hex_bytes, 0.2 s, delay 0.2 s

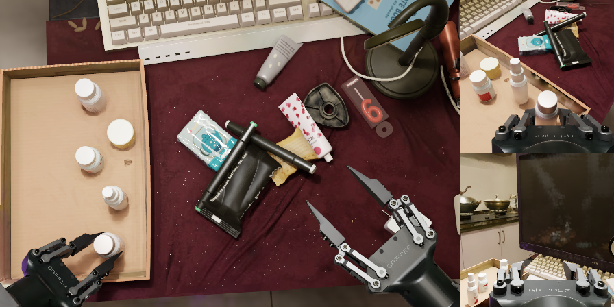R 112 776 99, -65 14 74, 75 0 66, 57. L -162 953 48, 53 70 47, 67 0 -75, 33. Camera 1000, 0 98 18, 100 0 0

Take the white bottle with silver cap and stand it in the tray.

8008008008008008006E48008008008078017F9805
